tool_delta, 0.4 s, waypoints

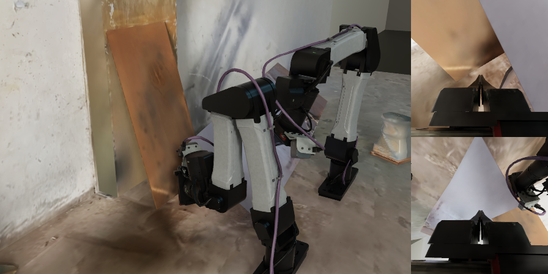R 157 444 993, -35 93 10, -88 -29 -38, 0. L -73 591 1014, -40 26 88, 91 3 41, 0. Camera 631, -1 39 92, 100 1 0

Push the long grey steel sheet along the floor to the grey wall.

R500500501499500502500 L519529510490506504500
